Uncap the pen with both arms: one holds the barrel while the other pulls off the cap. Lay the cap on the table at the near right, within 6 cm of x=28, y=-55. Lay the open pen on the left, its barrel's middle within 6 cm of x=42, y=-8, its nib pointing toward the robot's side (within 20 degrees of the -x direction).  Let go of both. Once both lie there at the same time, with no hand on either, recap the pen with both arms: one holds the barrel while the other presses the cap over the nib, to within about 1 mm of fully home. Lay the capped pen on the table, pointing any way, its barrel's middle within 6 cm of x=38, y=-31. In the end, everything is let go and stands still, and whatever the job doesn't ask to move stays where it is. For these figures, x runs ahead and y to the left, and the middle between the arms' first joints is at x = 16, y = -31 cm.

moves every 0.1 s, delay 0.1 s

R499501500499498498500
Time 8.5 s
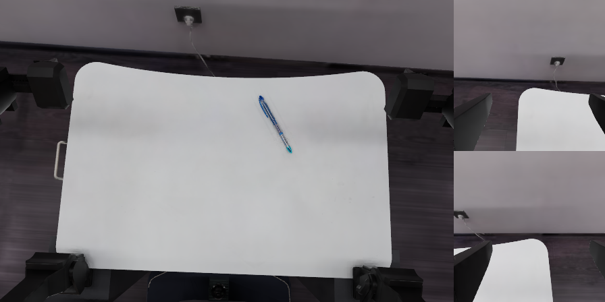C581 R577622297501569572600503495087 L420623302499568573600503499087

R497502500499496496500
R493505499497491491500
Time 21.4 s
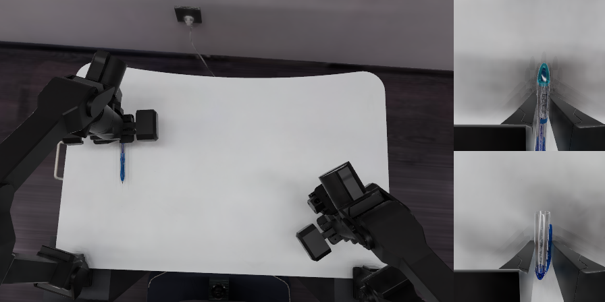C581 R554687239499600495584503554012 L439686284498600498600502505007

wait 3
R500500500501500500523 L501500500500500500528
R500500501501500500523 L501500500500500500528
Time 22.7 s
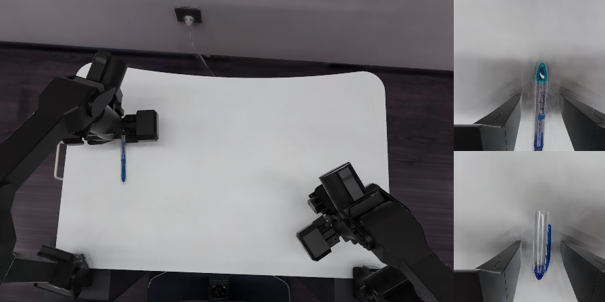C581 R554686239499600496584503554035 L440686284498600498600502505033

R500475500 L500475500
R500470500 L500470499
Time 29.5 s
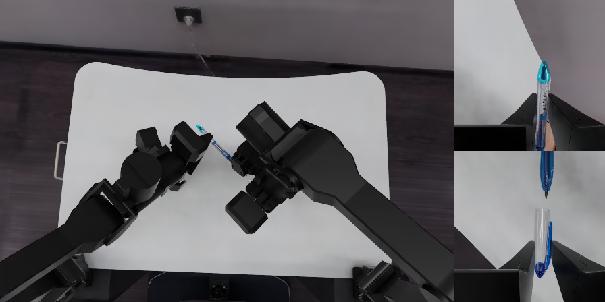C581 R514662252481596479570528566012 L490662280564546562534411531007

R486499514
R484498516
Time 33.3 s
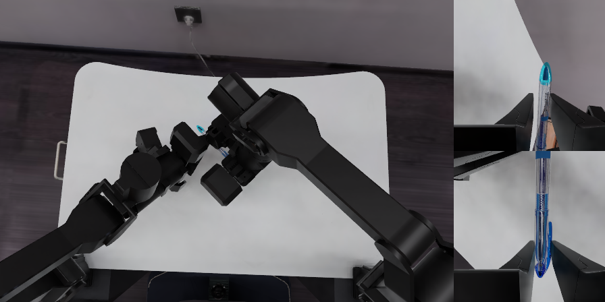C581 R504662263481596480569528567011 L490662280564546561534411531024

L501499500500500500510
hold
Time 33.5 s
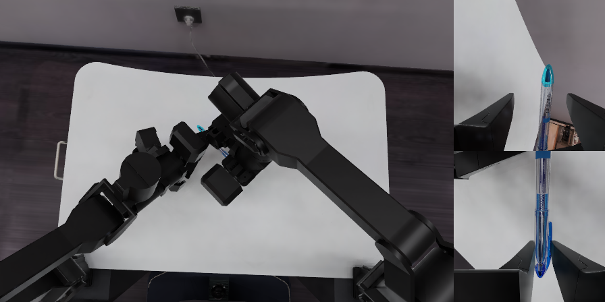C581 R504662263481596480569528567011 L490663280564546561534411531046

hold
hold
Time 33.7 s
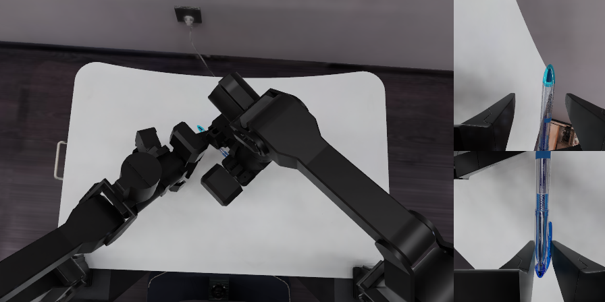C581 R504662263481596480569528567011 L490663280564546562534411531045

hold
L496496496
L491494492
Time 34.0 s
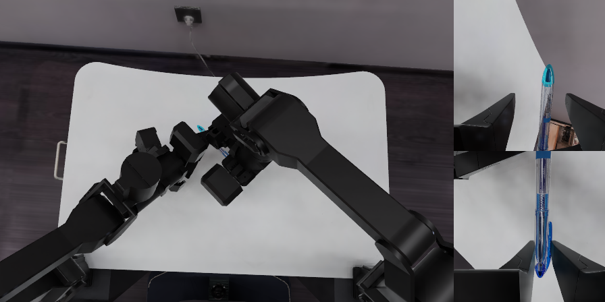C581 R504662263481596480569528567011 L490662280564546562534411531045

L483489484
R500501499 L477485478
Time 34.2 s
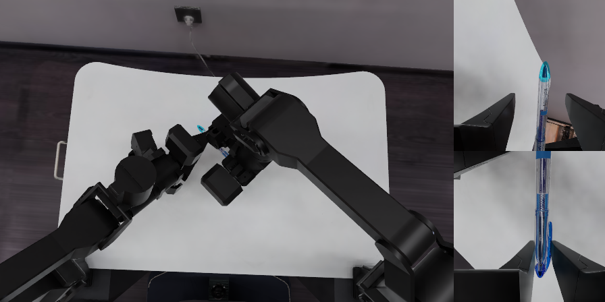C581 R504662263481596480569528567011 L487660277564546562534411531045

R501507494503500495490 L471478474
R502515489507501490490 L468472473
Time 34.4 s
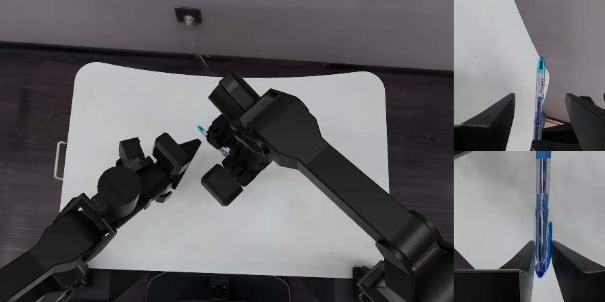C581 R504663263482596480569527567011 L482657273564546562534411531045

R503524487510501487490 L473472478
R503530486511502486490 L479475483
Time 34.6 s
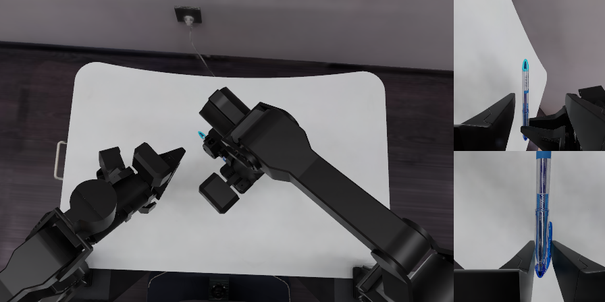C581 R504666260489598486571517568011 L476651268563546562534411531045

R501532491507501491490 L486481490
R500532495503501495490 L491486493
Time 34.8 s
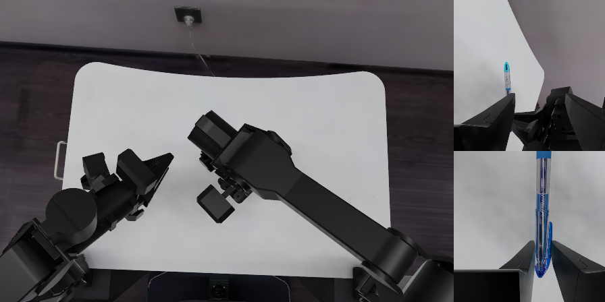C581 R505672258498600493573506568011 L473646265564546562534411531045

R500530500 L496493497
R500529499 L499497499
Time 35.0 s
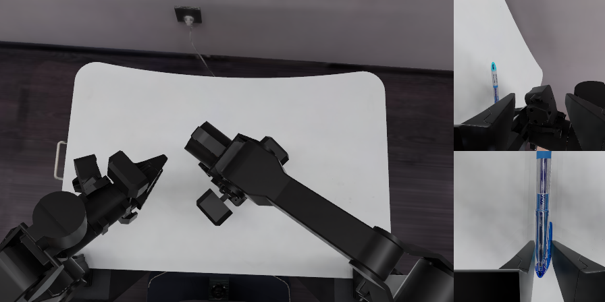C581 R505679257501600494573503568011 L471644264564546562534411531045

R500521500
R500513500
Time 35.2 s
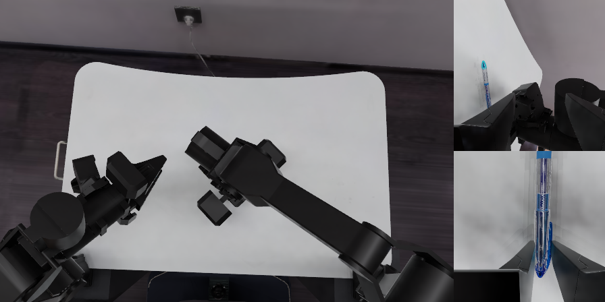C581 R505684257501600494573503568011 L471644264564546562534411531045

R500507500
R500505499
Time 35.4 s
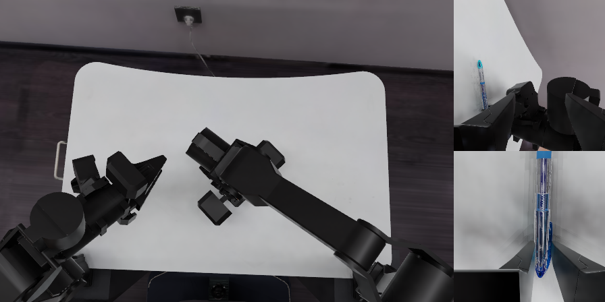C581 R505686257501600495573503568011 L471644264564546562534411531045

R500503499
R501502499
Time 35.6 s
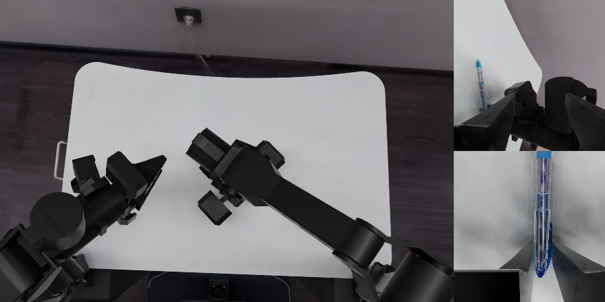C581 R505686257501600495573503568011 L471644264564546562534411531045

hold
hold
